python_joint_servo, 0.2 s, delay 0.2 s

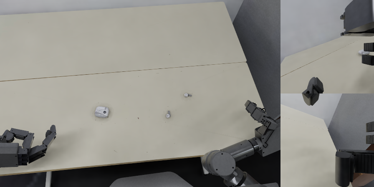R joints -111 105 -141 105 53 117 129, 358 -436 122, 94 -2 -35, 14 94 31, 124, tips -60 -28 152, -103 -170 146, -79 -190 142, -6 -90 64. L joints -82 -46 -120 91 -115 -115 -15, 379 400 122, 91 3 -42, 7 -99 7, 111, tips -60 56 144, -88 180 129, -66 207 124, -11 105 32. Camera 58 47 887, 48 -6 -88, -12 -99 0
right.servo_j([-1.935, 1.835, -2.456, 1.826, 0.926, 2.045, 2.257])
right.gripper.move(0.124)
right.move_thumb(-0.060, -0.028, 0.152)
right.move_index(-0.103, -0.170, 0.146)
right.move_middle(-0.079, -0.190, 0.142)
right.move_ring(-0.006, -0.090, 0.064)
left.servo_j([-1.434, -0.810, -2.098, 1.581, -2.015, -2.012, -0.253])
left.gripper.move(0.111)
left.move_thumb(-0.060, 0.056, 0.144)
left.move_index(-0.088, 0.180, 0.129)
left.move_middle(-0.066, 0.207, 0.124)
left.move_ring(-0.011, 0.105, 0.032)

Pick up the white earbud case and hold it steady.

left.servo_j([-1.471, -0.833, -1.998, 1.572, -2.040, -1.929, -0.306])
left.gripper.move(0.112)
left.move_thumb(-0.061, 0.055, 0.144)
